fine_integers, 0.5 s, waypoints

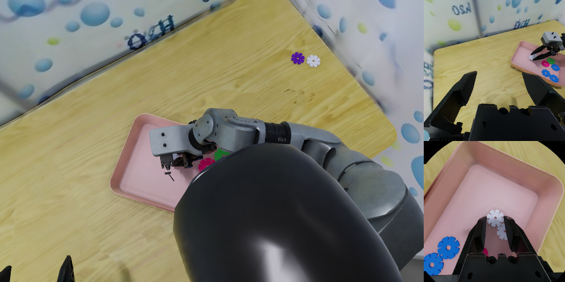R 262 38 22, 15 54 -83, 96 -30 -2, 30. L 156 287 189, 78 -27 -57, -32 -95 1, 82. Camera 78 43 703, 25 -13 -96, -46 -89 0
26153,3784,2248,-21754,-15936,-6506,2953,15580,28681,18867,26137,-4167,13685,8180

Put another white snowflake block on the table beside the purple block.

27988,-7658,8484,-23587,-10923,-10166,2384,15580,28690,18875,26145,-4174,13690,8180
